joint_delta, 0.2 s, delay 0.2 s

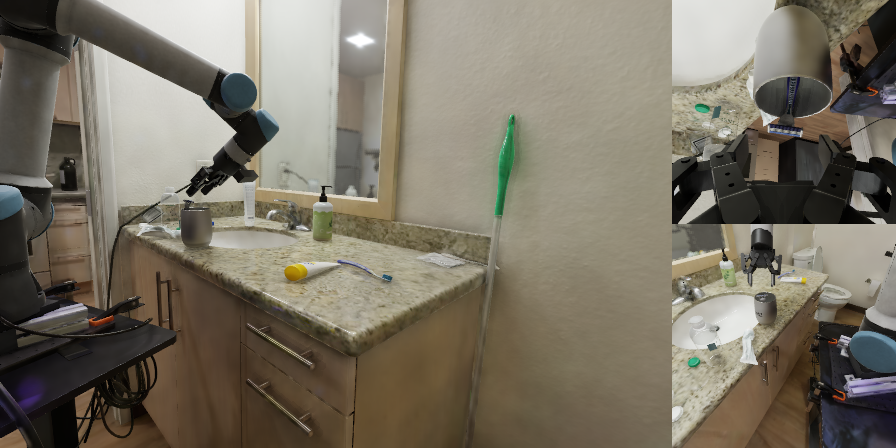R joints -232 -79 100 -70 -63 28, 429 -144 162, 0 74 -67, -100 0 -1, 62. Camera -440 -732 230, 97 20 -15, 21 -98 3

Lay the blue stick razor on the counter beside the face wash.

R523503524473494502499
